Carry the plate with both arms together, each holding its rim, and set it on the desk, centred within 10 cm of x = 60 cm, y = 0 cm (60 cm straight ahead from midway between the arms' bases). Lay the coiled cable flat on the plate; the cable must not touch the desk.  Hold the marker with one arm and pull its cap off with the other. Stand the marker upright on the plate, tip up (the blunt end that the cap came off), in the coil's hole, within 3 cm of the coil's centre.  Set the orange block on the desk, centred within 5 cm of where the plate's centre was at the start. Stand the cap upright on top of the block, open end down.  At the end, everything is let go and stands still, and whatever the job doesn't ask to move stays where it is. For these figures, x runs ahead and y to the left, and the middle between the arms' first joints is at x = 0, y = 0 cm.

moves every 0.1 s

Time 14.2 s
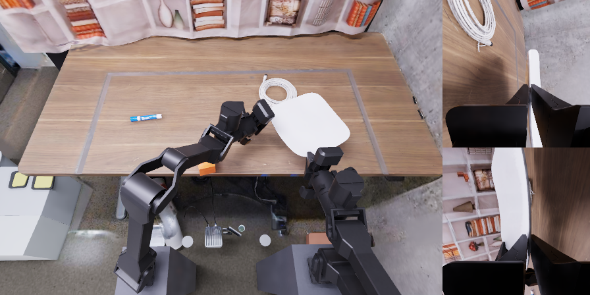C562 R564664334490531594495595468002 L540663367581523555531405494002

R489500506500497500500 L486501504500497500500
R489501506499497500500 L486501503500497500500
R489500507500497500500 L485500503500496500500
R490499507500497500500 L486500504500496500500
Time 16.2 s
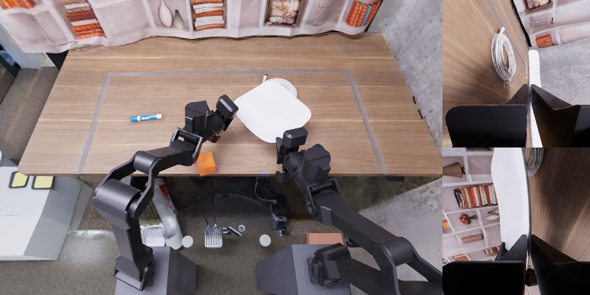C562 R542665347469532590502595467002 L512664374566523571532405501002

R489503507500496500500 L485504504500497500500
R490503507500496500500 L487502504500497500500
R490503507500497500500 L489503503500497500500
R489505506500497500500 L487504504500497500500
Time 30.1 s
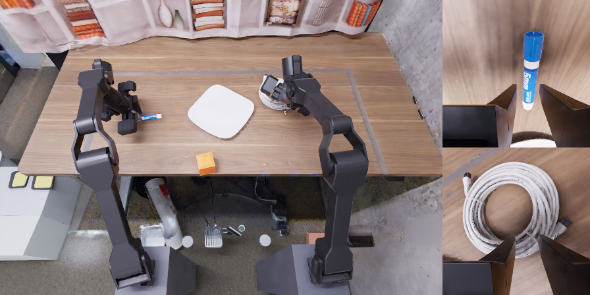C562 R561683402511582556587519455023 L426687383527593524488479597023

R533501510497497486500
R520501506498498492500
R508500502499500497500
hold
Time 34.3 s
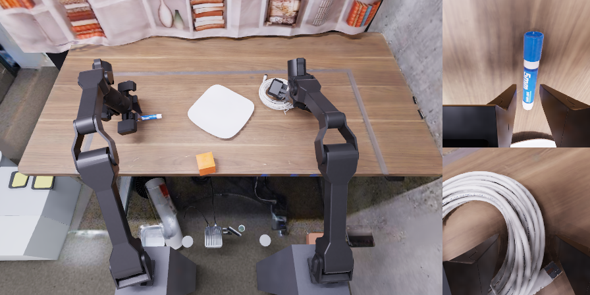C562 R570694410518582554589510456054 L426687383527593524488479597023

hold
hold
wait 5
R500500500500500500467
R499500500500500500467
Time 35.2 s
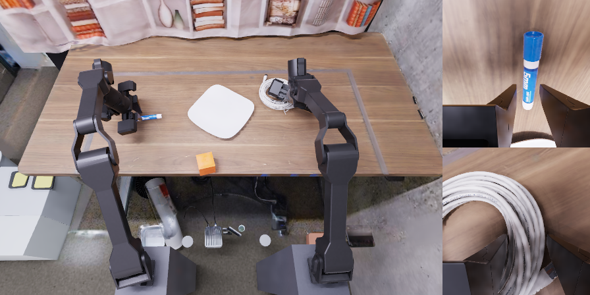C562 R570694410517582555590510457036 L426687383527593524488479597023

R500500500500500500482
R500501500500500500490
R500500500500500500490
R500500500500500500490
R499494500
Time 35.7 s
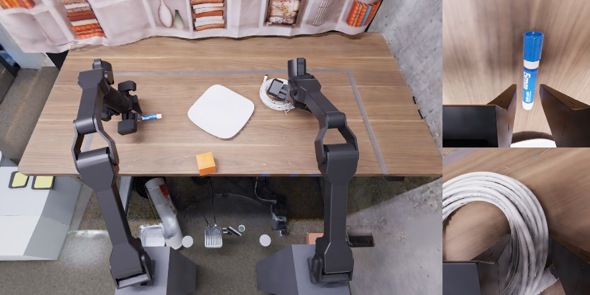C562 R570694410517582554590510457032 L426687383527593524488479597023

R500487499
R500485500
R500484500
R500484500
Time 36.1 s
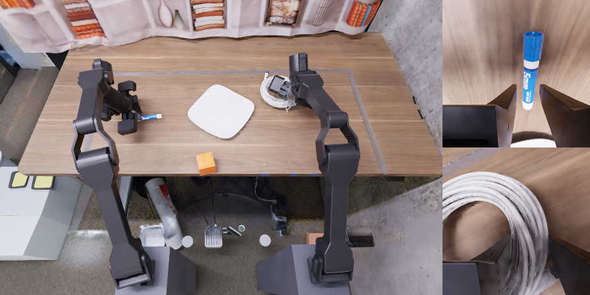C562 R570688409517582554590509457032 L426687383527593524488479597023

R500483500
R500484501
R500483501
R500483500
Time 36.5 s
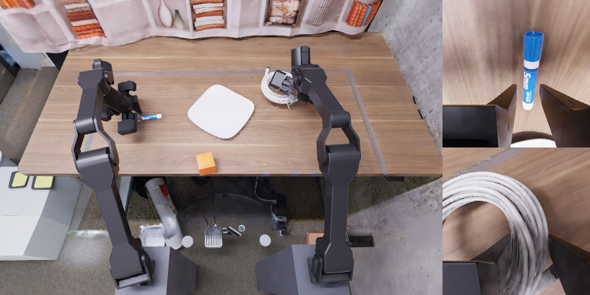C562 R570683410517582554590509457032 L426687383527593524488479597023

R499484500
R501490500
R500496500
hold
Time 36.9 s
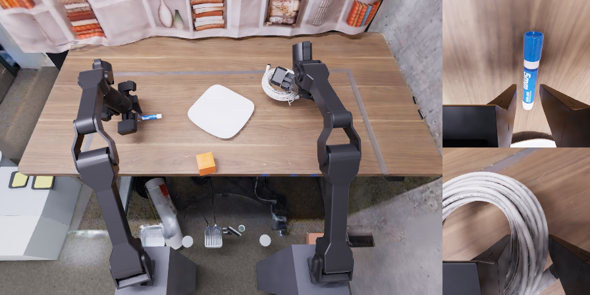C562 R570679410517582554590510457032 L426687383527593524488479597023

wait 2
R483503500500495500490
R440508497500481500490
R393515487500467499490
R368519473500458499490
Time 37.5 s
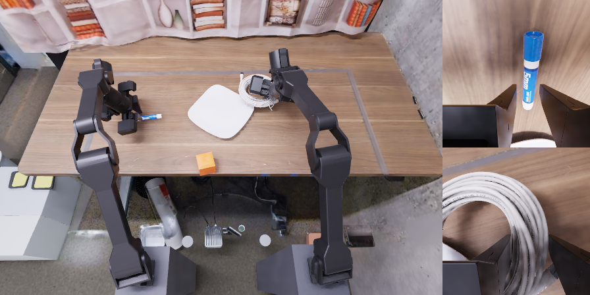C562 R542683406500582557599509486032 L427687383527593524488479597023

R379518463500460500490
R420511469501473500490
R468504486501489500490
R496500498
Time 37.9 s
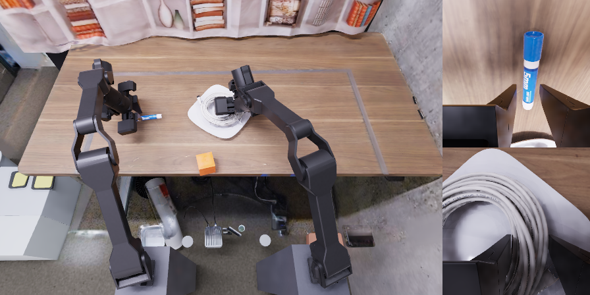C562 R513688396481582554598510519032 L427687383527593524488479597023

R502499501
hold
hold
hold
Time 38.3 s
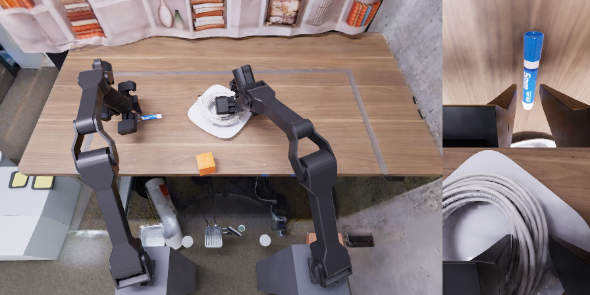C562 R514687396482582554598510518032 L427687383527593524488479597023

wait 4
R500501501
R499504501
R500505501
R499505500
R499505500
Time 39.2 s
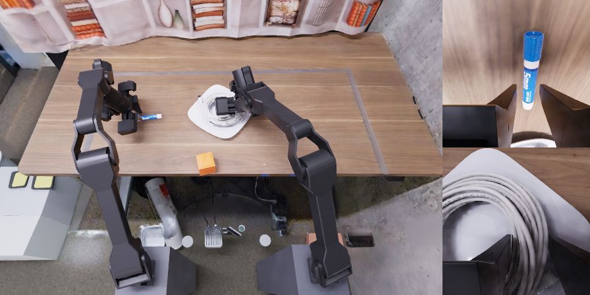C562 R514689396482582554598510518032 L427687383527593524488479597023

R500505501
R500506501
R500506500
R500507500
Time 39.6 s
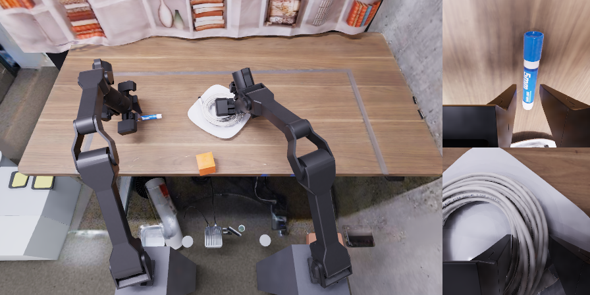C562 R514691396482582554598510518032 L427687383527593524488479597023

R499505501
R499503501
hold
hold
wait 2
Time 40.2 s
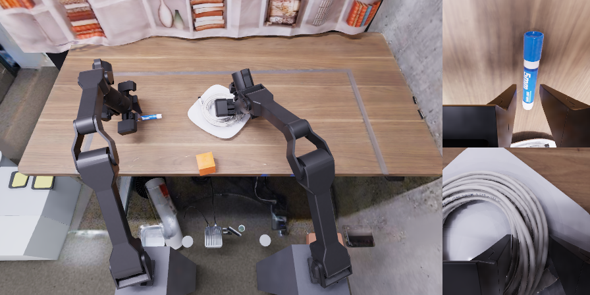C562 R514691397482582554598510518032 L427687383527593524488479597023

R500501500500500500516
R500501500500500500516
R500501500500500500512
hold
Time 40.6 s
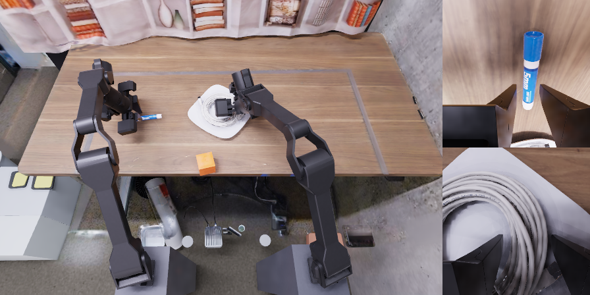C562 R514691397482582555598510518048 L427687383527593524488479597023

hold
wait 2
R501495497
R501489494
R503486493
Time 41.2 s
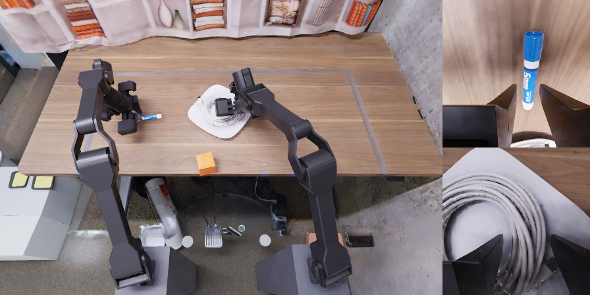C562 R514689395482582555598510518048 L427687383527593524488479597023

R503487493
R502488492
R503487493
R502487493
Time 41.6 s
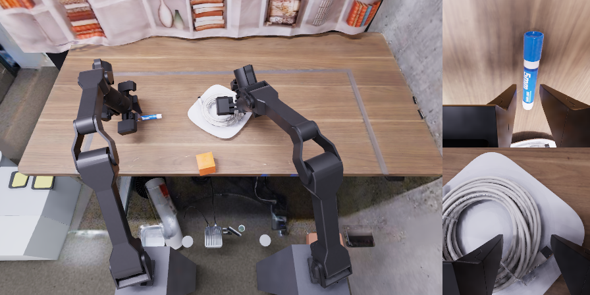C562 R515684393482582555598510518048 L427687383527593524488479597023

R503489494
R502494497
R501498500
hold
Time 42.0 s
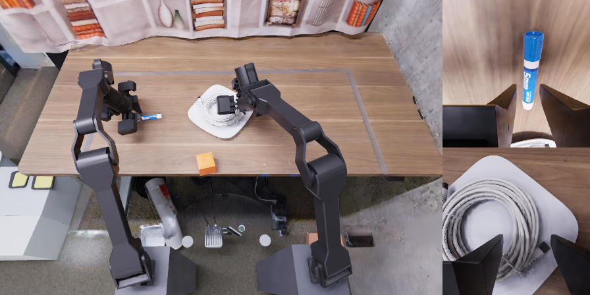C562 R516681392482582555598510518048 L427687383527593524488479597023

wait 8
R489501489497499500500
R464503458490497499500
R440503420483496497500
R433502390480495494500
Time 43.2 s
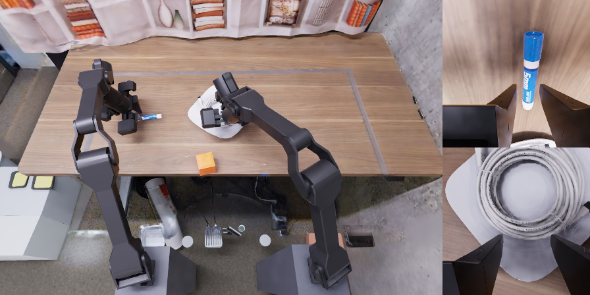C562 R500682370483590541597509520048 L427687383527593524488479597023

R446499383481496490500
R467498397485497489500
R486496433492498492500
R497498472497499496500
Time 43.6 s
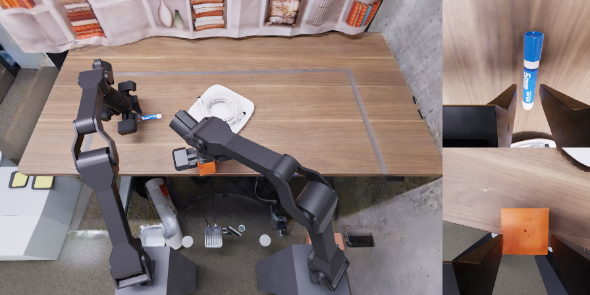C562 R488680335494597525597500523048 L427687383527593524488479597023

R500499495
hold
hold
hold
hold
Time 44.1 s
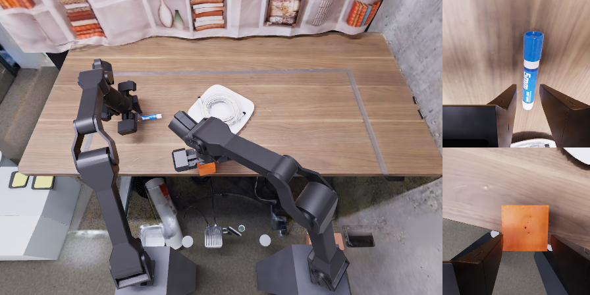C562 R488679335494597525597500523048 L427687383527593524488479597023

R500505501500500500531
R500508502500500500531
R499509503500500500517
R499508502
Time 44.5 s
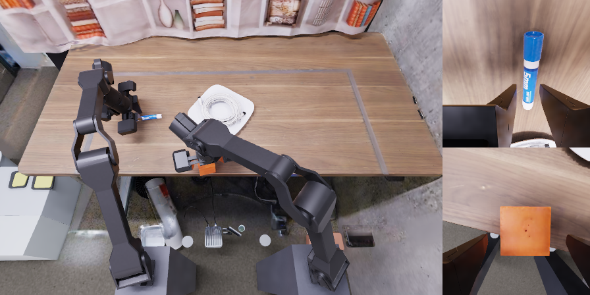C562 R488682335494597525597500523079 L427687383527593524488479597023

R499508502
R499507502
R499506501
R499505501
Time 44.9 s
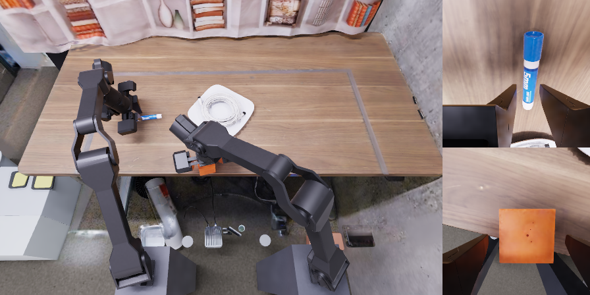C562 R488685336494597525597500523078 L427687383527593524488479597023

R499505501
R499504502
R500505502
R500505502
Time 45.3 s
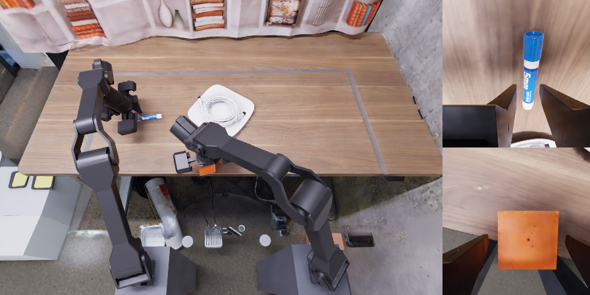C562 R488687337494597525597500523078 L427687383527593524488479597023

R499504501
R499505501
R499504501
R499505501
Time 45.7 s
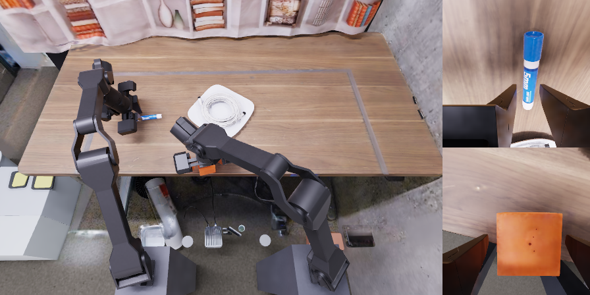C562 R488689337494597525597500523078 L427687383527593524488479597023

R499504501
R499505501
R499504501
R500502500
